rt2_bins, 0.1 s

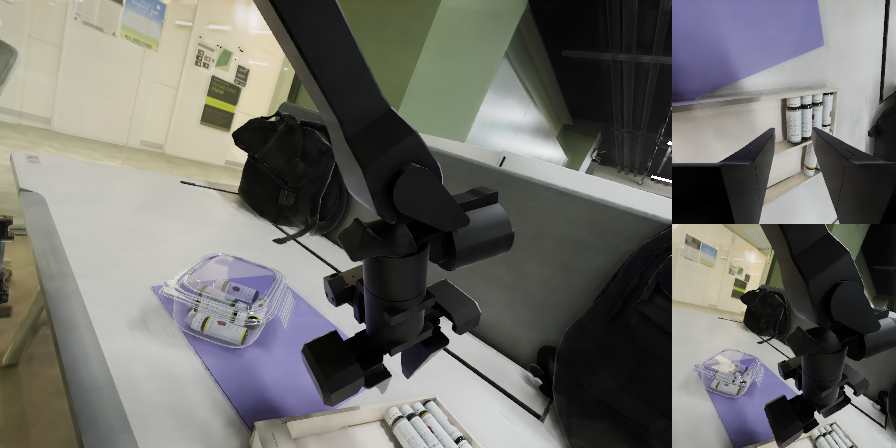R 467 -214 97, 49 -10 -87, 82 -27 50, 32. Camera 129 -321 318, 77 60 -23, 64 -69 34

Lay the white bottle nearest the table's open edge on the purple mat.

0 130 124 126 126 127 128 159
